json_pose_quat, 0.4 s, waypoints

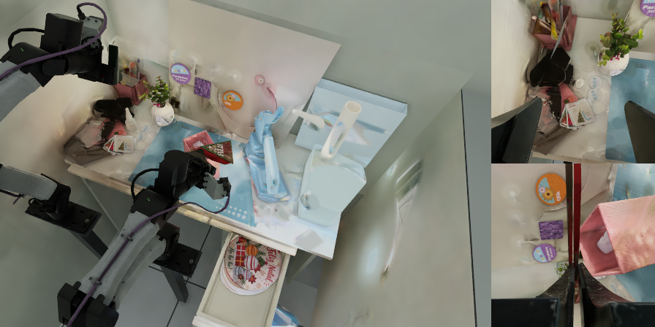R 253 -184 198, 90 -23 -36, -37 0 -93, 4. L 340 151 308, 81 7 -58, 8 -100 0, 87. Camera -215 -409 958, 54 10 -84, 33 -94 9
{"right": {"position": [0.253, -0.184, 0.198], "rotation": [0.328, -0.534, 0.628, -0.461], "gripper": 0.004}, "left": {"position": [0.340, 0.151, 0.308], "rotation": [0.019, -0.888, -0.035, -0.458], "gripper": 0.087}}

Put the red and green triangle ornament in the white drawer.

{"right": {"position": [0.189, -0.233, 0.224], "rotation": [0.310, -0.545, 0.649, -0.432], "gripper": 0.000}}
